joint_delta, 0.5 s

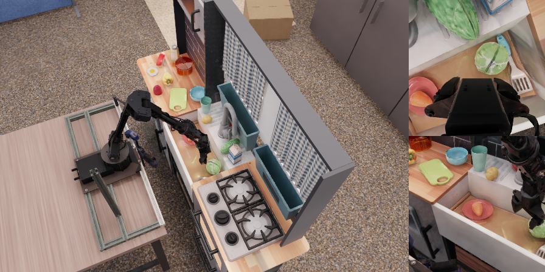R joints -18 24 27 4 29 5, 314 -97 -6, 17 -3 -99, -43 -90 -4, 53. Camera 27 -741 1214, 22 50 -84, 91 -42 -1

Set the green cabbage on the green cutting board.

R490521495463489662501
